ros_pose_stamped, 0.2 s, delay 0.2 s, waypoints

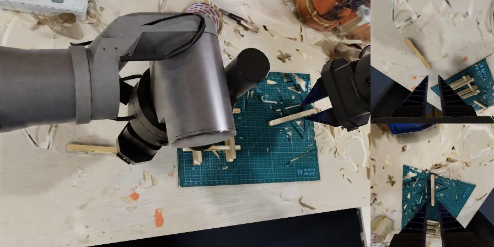R 325 -264 64, -1 1 -100, -96 -29 0, 24. L 261 65 67, 0 -1 -100, 82 -57 1, 26. Camera 142 212 703, 21 -32 -92, -3 -94 33
right_pose: {position: {x: 0.3249, y: -0.2635, z: 0.0644}, orientation: {x: -0.804, y: 0.594, z: 0.005, w: 0.001}}
right_gripper: {position: 0.0243}
left_pose: {position: {x: 0.2611, y: 0.0652, z: 0.0670}, orientation: {x: 0.885, y: 0.466, z: -0.001, w: 0.004}}
left_gripper: {position: 0.0258}

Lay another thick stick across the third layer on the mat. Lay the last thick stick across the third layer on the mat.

right_pose: {position: {x: 0.3251, y: -0.2627, z: 0.0651}, orientation: {x: -0.804, y: 0.594, z: 0.005, w: 0.001}}
right_gripper: {position: 0.0256}
left_pose: {position: {x: 0.2540, y: 0.0934, z: 0.0670}, orientation: {x: 0.835, y: 0.551, z: -0.002, w: 0.007}}
left_gripper: {position: 0.0259}
